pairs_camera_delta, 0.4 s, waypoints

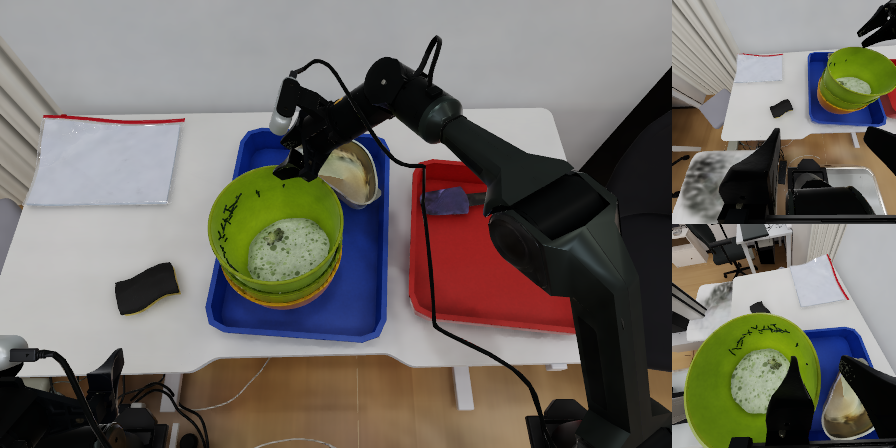R -81 -107 703, -70 30 65, 12 -85 52, 56. L -291 147 469, -4 -32 95, 100 0 4, 100. Camera 849, 0 -45 -89

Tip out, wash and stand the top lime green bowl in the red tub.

R: position x=-13 y=-2 z=-6 rotation rx=+2.7 ry=-3.0 rz=-1.2 grip=-1
